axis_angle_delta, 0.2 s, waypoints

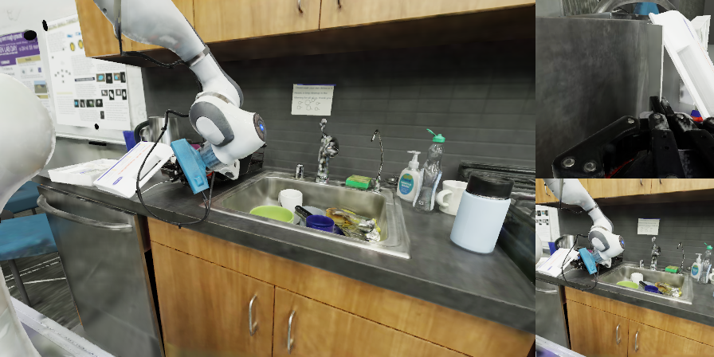R 488 132 66, 7 86 -50, 9 50 86, 3. Camera -49 -367 280, 90 32 -29, 34 -94 2

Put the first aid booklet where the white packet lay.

position: 0.3 0.1 -0.7; rotation: 0.72 -0.66 -0.21 0.1; gripper: 0.0
